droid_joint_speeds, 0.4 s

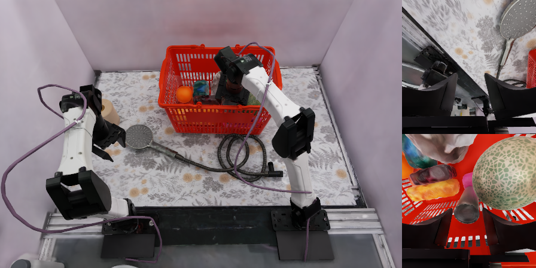R joints 31 126 130 -76 13 45, 412 -76 180, 39 -4 -92, -27 -96 -7, 64. L joints 11 81 80 -88 -5 -48, 205 336 194, 1 9 -100, 86 -51 -4, 59. Camera -185 28 947, 51 1 -86, -1 -100 -3

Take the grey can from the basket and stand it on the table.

[0.00, 0.01, 0.01, -0.01, -0.01, -0.01, 0.48, 0.00, 0.00, 0.00, 0.00, 0.00, 0.00, 0.32]
